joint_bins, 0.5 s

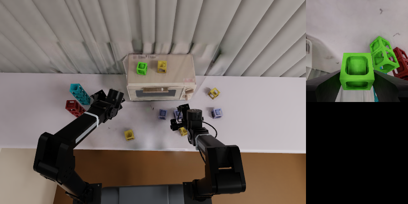R joints 2 95 33 8 -7 -8, 352 -213 72, 57 13 -81, -22 98 0, 83. L joints -23 104 66 -31 -26 -49, 395 177 131, 42 29 -86, -56 83 1, 44. Camera 56 -47 960, 41 -1 -91, -1 -100 0

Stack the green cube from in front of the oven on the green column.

117 101 108 112 119 112 255 158 121 129 123 133 132 74
